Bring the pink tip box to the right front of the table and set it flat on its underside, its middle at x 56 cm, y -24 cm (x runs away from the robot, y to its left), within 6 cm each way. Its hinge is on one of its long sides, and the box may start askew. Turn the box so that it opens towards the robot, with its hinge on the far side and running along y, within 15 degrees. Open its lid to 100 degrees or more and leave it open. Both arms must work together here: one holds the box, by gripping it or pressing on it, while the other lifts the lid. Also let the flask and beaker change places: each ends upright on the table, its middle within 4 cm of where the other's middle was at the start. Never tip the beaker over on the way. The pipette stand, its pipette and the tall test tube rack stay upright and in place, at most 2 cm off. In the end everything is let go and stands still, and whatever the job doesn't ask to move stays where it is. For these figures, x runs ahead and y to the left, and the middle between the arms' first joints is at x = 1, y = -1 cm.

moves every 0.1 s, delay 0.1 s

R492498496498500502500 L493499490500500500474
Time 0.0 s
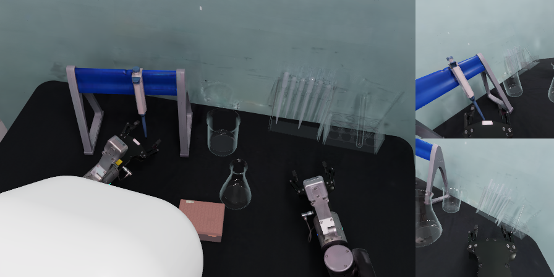C552 R566720395492511599593465511069e572693251 L460718422555509583576536446069e383690301

R485497493496500503500 L486497480500500500474
R476494489495499504500 L488496472497500501481
R472493486494499505500 L495495469494500503495
R465491483492499507500 L523492483487501506500
R461490481491499508500 L547490498480501508500
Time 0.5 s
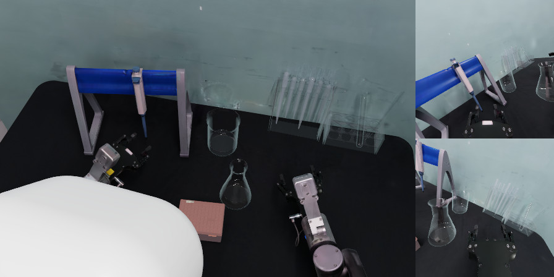C552 R555719390490520598595473515069e571694247 L457717412554518582575535443044e378687297

R459488480491499508500 L563480505480502507500
R459489481491499508500 L565478507481502507500
R458489481492498508500 L565479508481502507500
R459489482492498508500 L565479508481502507500
R464491484492499507500 L561480508482501507500
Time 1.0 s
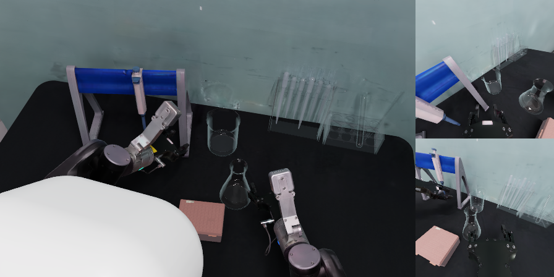C552 R534714379485536592598491520069e568695243 L487713413548560564569520430043e397687318

R467491486493499506500 L557481508483501506500
R473493489495499505500 L545485506486501505500
R479494492497499504500 L535488505490501504500
R488497495 L513492508497500504500
R495498498 L504495505
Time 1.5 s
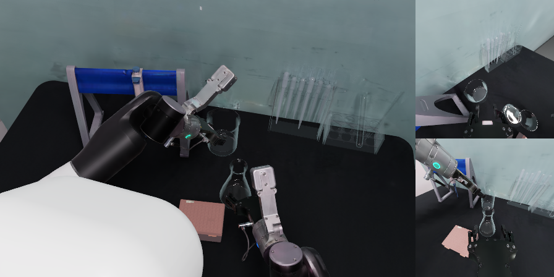C552 R523711375481542589598500521069e563698243 L506707416543576549567510426043e417677337

hold
hold
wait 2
R498506510 L510507508
R497512520 L520514517
R497511520 L520513516
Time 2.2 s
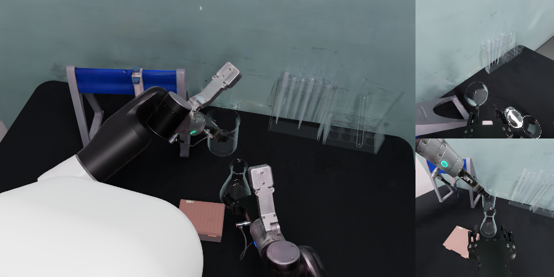C552 R522714378481542589598500521069e562699245 L510710419543576549567510426043e421674340

R497506519 L516514513
R496505519 L514516512e513486508
R497504518 L513517510e512486508
R497503514 L508512511
R498502510 L507508506
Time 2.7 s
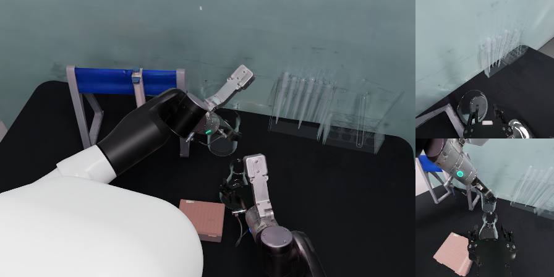C552 R521717386481542589598500521069e560700253 L517718425542576549567510426043e428669343

R498502508 L505508504
R498501508 L503508503
R498501507 L502508502
R498500506 L503507502
R499501506 L503506502
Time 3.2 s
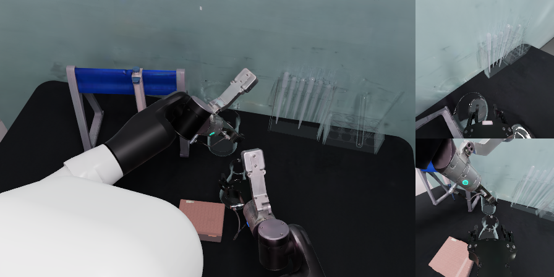C552 R520717389481542589598500521069e559700256 L518721426542576549567510426043e431668343

R499501507 L503506502e503494503
R499501506 L503506502e502494503
R499500503 L499503503
hold
hold
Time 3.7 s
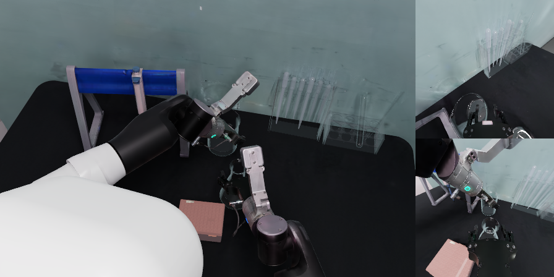C552 R520718391481542589598500521069e558700258 L519724427542576549567510426043e432666343

hold
R499500501500500500460 L501499501500500500460
R500500501500500500460 L501499501500500500460
R500500500500500500462 L501500500500500500469
R500500500500500500481 L500500499500500500488
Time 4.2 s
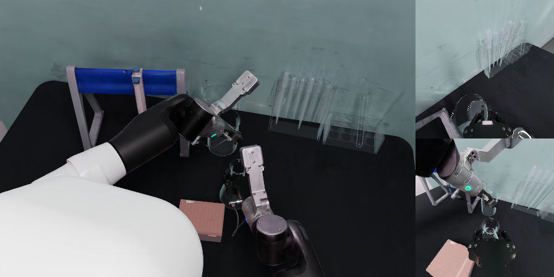C552 R519717391481542589598500521038e558700258 L519724427542576549567510426007e432666344

R500500500500500500483 L500501499500500500493
R500500500500500500483 L500501499500500500493
R500500500500500500483 L499501500500500500493
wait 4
L500489500
L500478500
L495471490500497499493
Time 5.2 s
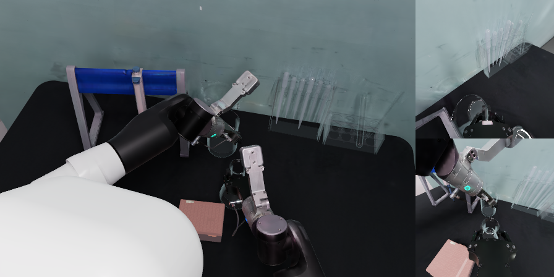C552 R519717391481542589598500521038e558700258 L519723426542577548567510426007e431667343

L490470481501495499493
L494484484
L492493482501497499493
L485496476501494499493e481519488
L488499475500495499493e481515490
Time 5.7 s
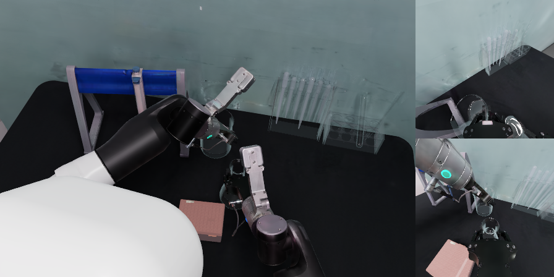C552 R519717391481542589598500521038e558700258 L513715416538577552573509433007e424674339

L483498478501496500493
L478496477501495500494
L481498480500495499493
R500491500 L478498486500495499494e477505493
R500482500 L471497489501494499494e470499496
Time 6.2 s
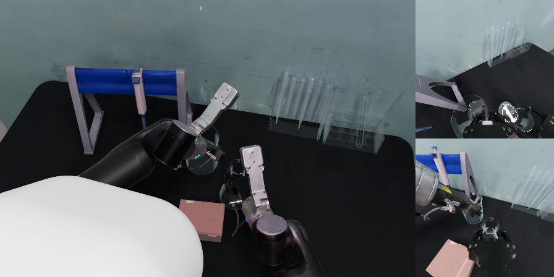C552 R519717391480543588598500522038e558700259 L503715405534577554579508439007e415682333

R501479501 L471496495502494501494
R500474512 L472497495501495500494
R497473519 L468497495501494500494e471495496
R497475518 L473497499501495500493e473489501
R496485524 L480496500501497501493
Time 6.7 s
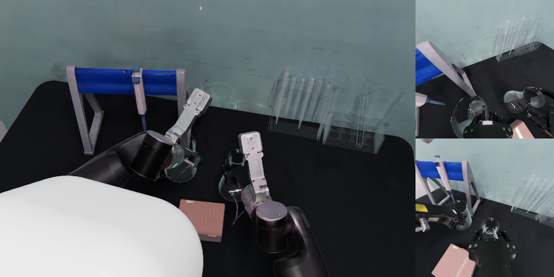C552 R518708395480543588598500522038e557699265 L488716402527577558585510447007e403681330

R494494533 L482494500501497500494
R492494535501499500490 L482496499501496500494
R491493535 L490497500e487490503
R492494537 L498496501e490487507
R491494535 L499494504
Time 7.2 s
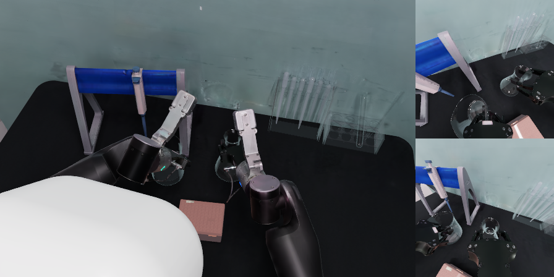C552 R516709409480543588598500522038e553697277 L482716401525577558587509451007e397679330

R490493536501499500490 L501494503
R490493537 L502496501
R491492535 L502496501
R491496534501499501490 L501497501e495491505
R492500531 L501498501e495490506
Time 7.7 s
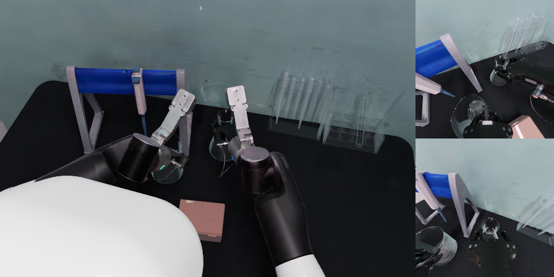C552 R511709427479543588597500523038e547689293 L482715402525577559587510451007e395677331

R494501526 L499498502
R495504516e499487514
R496508508e503492508
R500510504
R502508503
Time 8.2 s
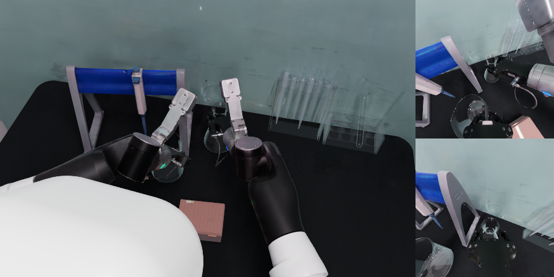C552 R509713434478543587597501524038e545684300 L482714402525577559587510451007e395675332

R500504503 Le495493503
R498502502 Le495492503
R498502502
R498503502
R498504501e505496502
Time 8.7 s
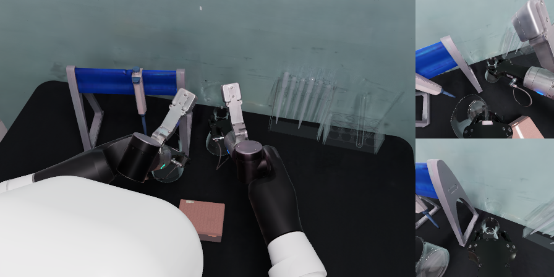C552 R510717435479543588597500523038e545684300 L482715402525577560587510451007e394673333

R499502501e506496502
R502501501
R503500501
hold
hold
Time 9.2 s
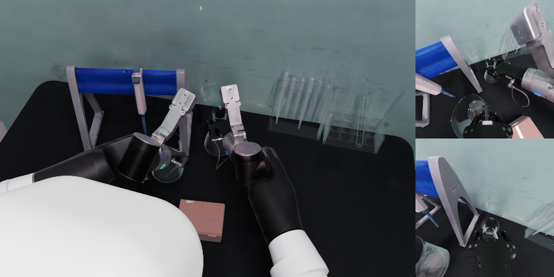C552 R509718435478543588597501524038e545683301 L482715402525577559587510451007e394673334

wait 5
R500500500500499500532
R500500500501499500532
R500500500501500500526
R499501499500500500507
R498501499
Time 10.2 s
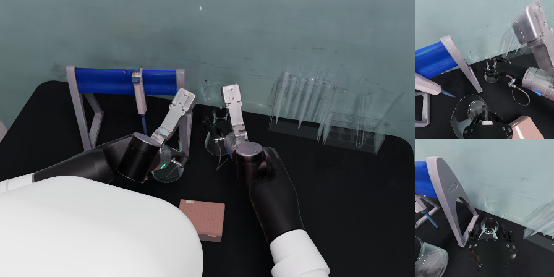C552 R510718435478542588597500524068e546683300 L482715402525577559587510451007e394673334

hold
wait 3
R502495488
R505491476
R515488471 L508500498500501500494
R519486471 L516500497500502500494
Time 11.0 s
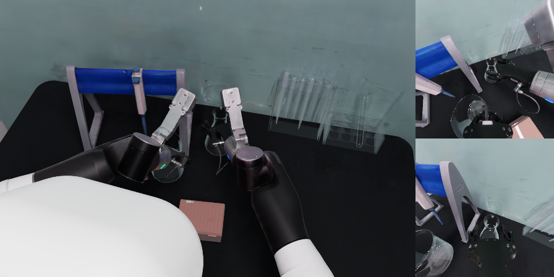C552 R510714428477542588597500525068e551686295 L482715402525577559587510451007e395673334

R520485475 L520499496501503499494
R527491482499503499500 L523499495501503500493
R536496487498506499500 L526500494500504500494
R541498489497508500500 L530500493500504500494
R526499493498506500500 L518499497
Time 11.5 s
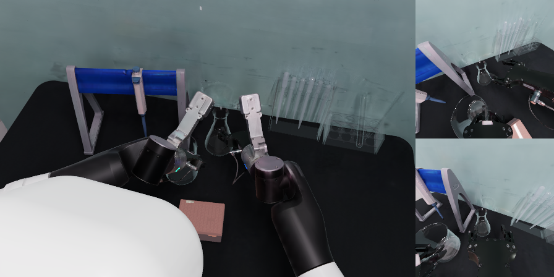C552 R524710419483545588598500519068e559689286 L494715400528576558584510446007e402674336

R525499494499505500500 L519499496500503500494e512496507
R531499492499505500500 L524500496500503500494e516495508
R542500491498507499500 L531499493500504500494
R528500494498504499500 L521499495500503500494
R526499494498504500500 L520499495500503500494
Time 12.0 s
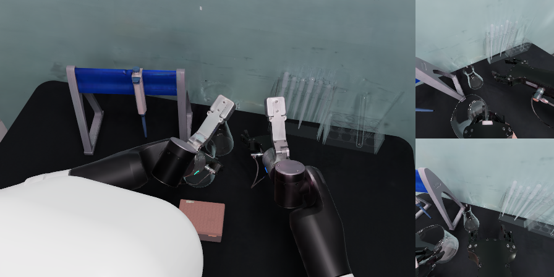C552 R537709415491547588599500510068e564690281 L505715397531576556581509442007e410673339

R532499492498505500500 L524500494501504501494
R541499491498507500500 L532499491500506500493
R527500494499505500500 L521499494500504500494
R527499494499505500500 L519499494501504500494
R532499492498505500500 L523500491501505501493
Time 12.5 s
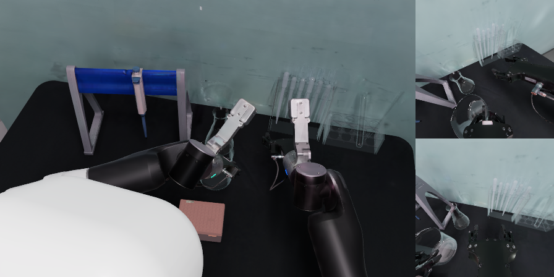C552 R550709412497549587600501503068e567689277 L515715395534576555578510438007e417673340

R541498490498507499500 L529499487500507500494
R527498493499504499500 L520499492500504500494
R526499493499504500500 L516500489500506500494
R530499493498505500500 L518502484500510500494e504491505
R533499492498506499500 L519502483500511500493e504490506
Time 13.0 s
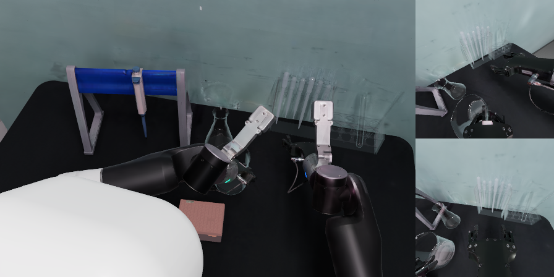C552 R563708409503551586600501496068e571689274 L525715390540576551571509430007e422672341

R524499494499504500500 L512500490501507501494
R519500495499503500500 L507506494501503501494
R517500496 L506512494
R516500496499503500500 L505514494
R515500496499503500500 L504512495
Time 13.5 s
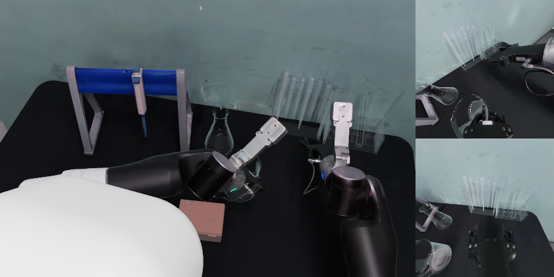C552 R574708406509553585599500490068e573688272 L530719385544576548565510424007e424671342

R511500497 L503508496
R507500499 L502507497
R504501499 L501508498
R502501500 L501509498
R502500500 L501509498
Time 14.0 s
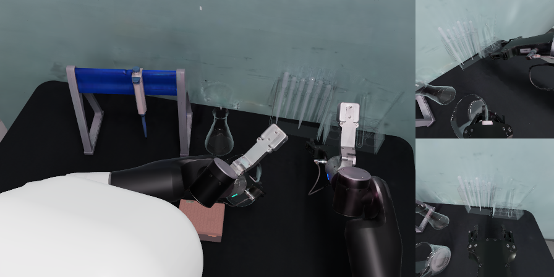C552 R576708406510553584599500489068e574687272 L530722385544576548565510424007e424672341

R502500500 L501507498
R502500500 L501503498
L501502498
L501502498
L501502498
L501502498
L501502498
L500502498
L500502498
L500501499
L500501499500501500530
L500501499500501500530
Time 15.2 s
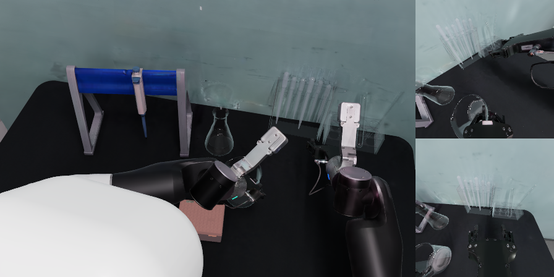C552 R576708406510553584599500488068e574687272 L531724385544576548565510424009e424672341

L499501500500500500525
L499499501500500500507
hold
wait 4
L498489498
L495479496
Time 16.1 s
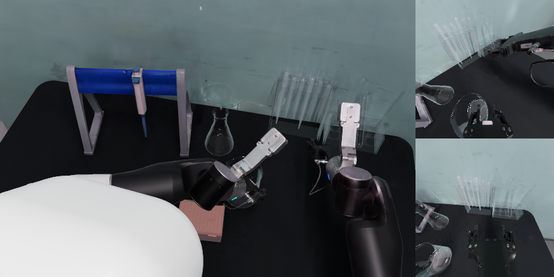C552 R576708406510553584599500488068e574687272 L530723384544577547564510424036e424672341

L494471496
L493469495
L496480497
L499493500
hold
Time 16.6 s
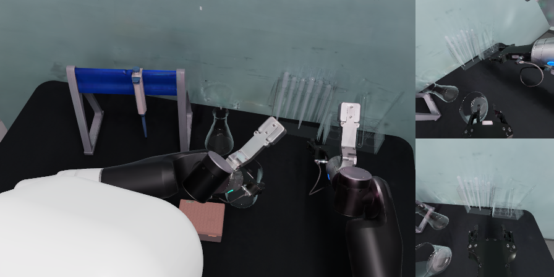C552 R576708406510553584599500488068e574687272 L528713382544576547564510424036e420670342

hold
hold
R492500493500500500460 L490497500504510501464
R484501487499500500460 L480493500509520502464
R471502479499500501460 L471490504511524503476
R464502475499499502462 L471490502511525503495
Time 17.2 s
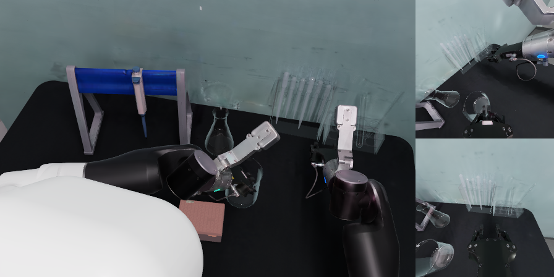C552 R572708401511554584599500487026e572690268 L523710381554573542544518412000e410663344

R457504470499499502473 L471489504512524503500
R456504468498499501489 L471490503511524503500
R452504467498499502500 L473492504511524503500
R453503468 L474494505511524503500
R452505468499499503500e485511480 L477498503511524502500
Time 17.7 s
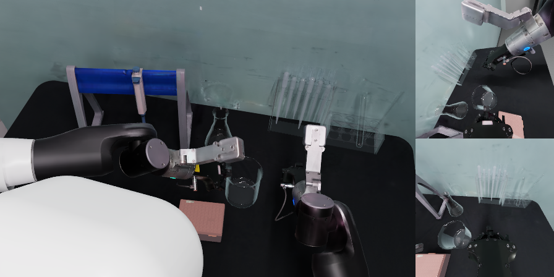C552 R552708386510556582599501487000e563697259 L511706381568568527500537407000e392647344

R451507467498498503500e487508481 L478500505511524502500
R452508469496498503500 L481505505511524503500
R451510470494498504500 L483507506511524503500
R450511472494498506500 L487511505510524503500
R449512473494498506500e480507492 L488514506510524503500
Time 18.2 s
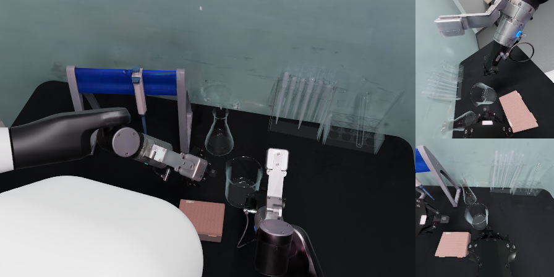C552 R530713371506562578599505489000e553703252 L502708382574567508459554426000e387640343

R449516474493499506500e482505494 L493518504510524502500
R451516475493498506500 L495521504511524502500
R451519477494498506500 L498525504510525503500
R452522478495499505500 L499527504510525503500
R457524481496499503500 L500527504510524503500e531515509
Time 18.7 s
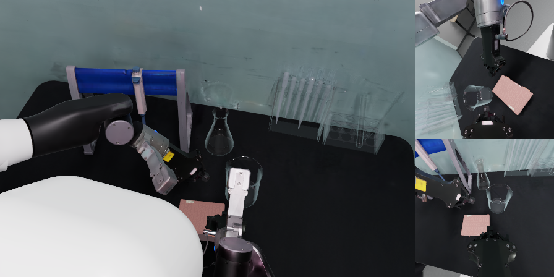C552 R507722360499570571599513489000e543705249 L500717384570570488431563464000e396642347

R462524484496499503500 L500528503510524503500e533517508
R472519488497499502500 L502526503509524502500
R478515491 L503524503509523501500
R487508495 L502514502505513501500
R493503497 L502505500
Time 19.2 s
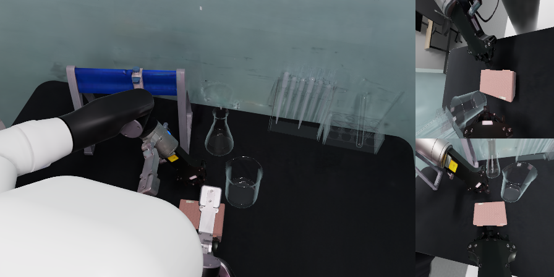C552 R495730355497573568598515489000e538706246 L499728385561575475422563501000e410648350

R498500499
hold
L501500498
R498499500
hold
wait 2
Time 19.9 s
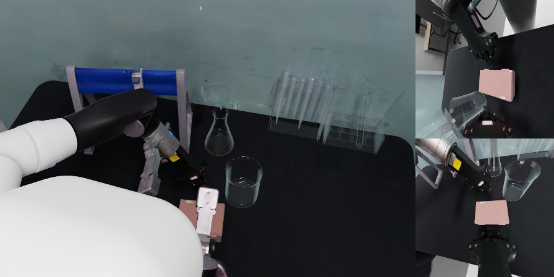C552 R494730354496573568598515490000e538706246 L499729385560576474422563503000e412649350

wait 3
R500510499 L500510498
R501519498 L500519495
R502528499499500500500 L500526492
R502530502 L500528492
R503526504 L499524493
R503520505 L499519494
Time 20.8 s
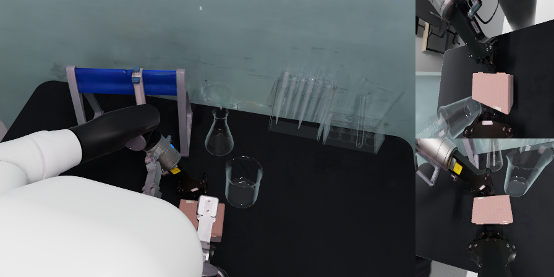C552 R494741355495573568598516490000e540706245 L500740381560575473422563503000e413654349

R502510504 L499510498
R502503501 L499504500
L499500502
L499500502
hold
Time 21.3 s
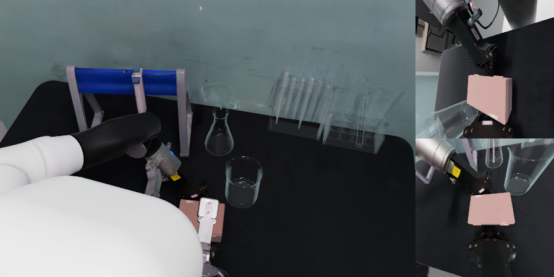C552 R494743356496573568598516489000e541706246 L500743380560575474422563503000e413655348

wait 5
R500500504499501500500 L501500499501501500500
R501500510 L500500495502502499500
R503500509501498499500 L499500493498497500500
R505500503502493497500 L497500494494491501500
R509500499502490495500 L497501491492489502500
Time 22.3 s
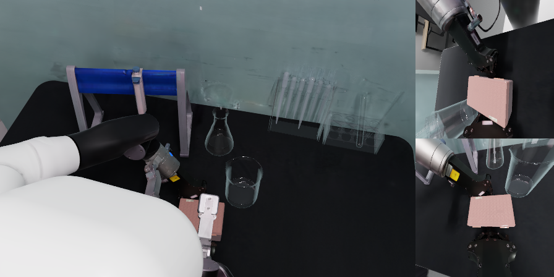C552 R495744358494573568599515494000e544705248 L499742380562575476422563497000e410655348

R510499498502489494500 L497502490492489502500
R512499497503487494500 L497503488491488501500
R513498496504486494500 L497503486490486501500
R516498495505486493500 L497503485490486501500
R515498495505485493500 L498502484489486500500
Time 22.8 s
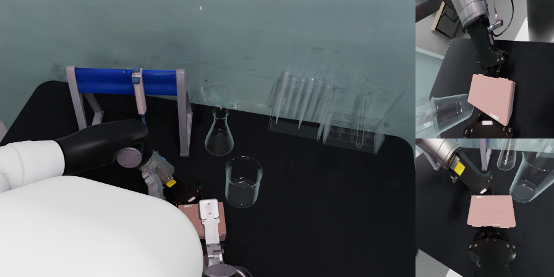C552 R498744355485571568599506515000e557701248 L497742378565574481425559470000e403655346

R516498496505485493500 L499502483489486500500
R516498496505485493500 L499502482489486500500
R516498496505485494500 L500501481489485499500
R517498497506485494500 L501501480489485499500
R518498497506486494500 L502501479489486498500
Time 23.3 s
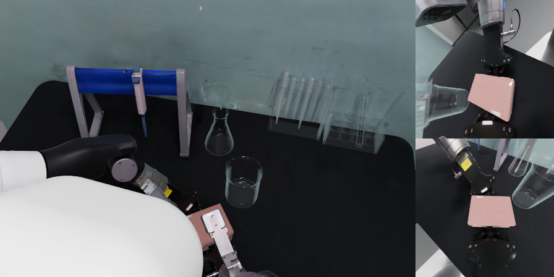C552 R505744352471568568589493544000e576689248 L496743373570571489440550437000e394656342

R517498497505486495500 L503500478490486498500
R517498498505486496500 L504500477490485497500
R518498499505486496500 L505500477490485497500
R519499500505487496500 L506500476489486496500
R519498501505487497500 L507500476489486496500
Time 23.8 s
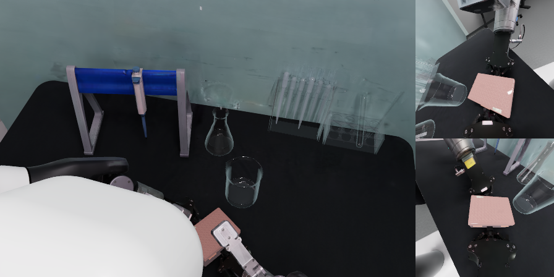C552 R512744349460565564576485563000e587678248 L496744367574567499462541417000e387658338

R519498501505487498500 L508500476490486496500
R518499502505488498500 L510499475490486495500
R518499503504488499500 L511499476490485495500
R516499503503488500500 L512499476490485495500
R518499505503487499500 L513498476492486495500
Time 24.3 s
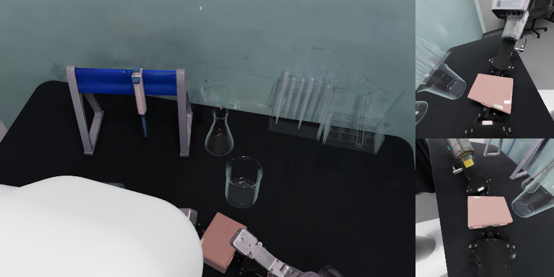C552 R520744349447562558559478578000e593670249 L499744360577563511491528404000e383663333

R516499506503485498500 L514498477493487496500e499519487
R516499509504484495500 L516498479494488498500e503520489
R514499510505484493500 L517498482496489499500
R509498510506484493500 L517497484496489500500
R507498510506483493500 L517497485495488500500
